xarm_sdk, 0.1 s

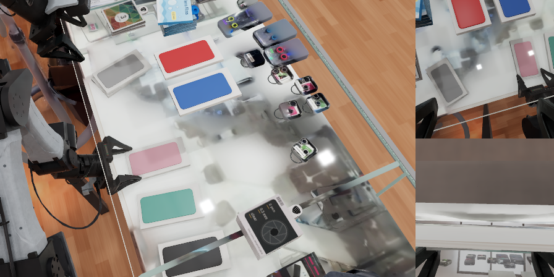R 216 -2 17, 82 -12 -56, 12 99 -3, 90. L 228 176 310, 50 -20 -84, -35 -94 1, 97. Camera 227 -425 874, 21 41 -89, 89 -46 0
right.set_servo_cartesian([216.3, -2.2, 17.3, -176.6, 56.1, 176.1])
right.set_gripper_position(779)
left.set_servo_cartesian([227.9, 175.8, 310.1, 179.6, -32.7, -20.5])
left.set_gripper_position(843)

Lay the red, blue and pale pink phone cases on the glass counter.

right.set_servo_cartesian([179.6, 0.4, 31.9, -178.7, 58.5, 174.0])
right.set_gripper_position(646)
left.set_servo_cartesian([227.9, 175.8, 310.1, 179.6, -32.6, -20.6])
left.set_gripper_position(850)
